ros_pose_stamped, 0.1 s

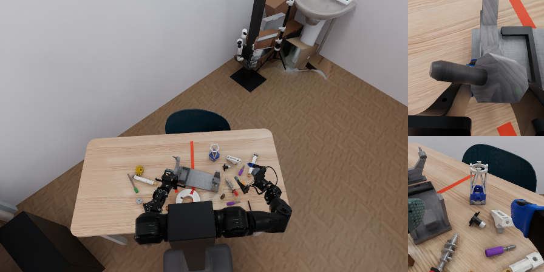R 291 -260 176, 75 64 -18, 65 -76 1, 95. L 345 100 53, 77 -28 -57, -34 -94 0, 16. Camera -162 -38 1334, 50 -3 -86, -8 -100 -1
right_pose: {position: {x: 0.2910, y: -0.2603, z: 0.1758}, orientation: {x: -0.719, y: -0.271, z: -0.601, w: 0.219}}
right_gripper: {position: 0.0954}
left_pose: {position: {x: 0.3453, y: 0.0996, z: 0.0525}, orientation: {x: 0.874, y: -0.154, z: 0.454, w: 0.080}}
left_gripper: {position: 0.0162}

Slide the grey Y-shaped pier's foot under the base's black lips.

left_pose: {position: {x: 0.3448, y: 0.0988, z: 0.0517}, orientation: {x: 0.874, y: -0.155, z: 0.453, w: 0.080}}
left_gripper: {position: 0.0000}
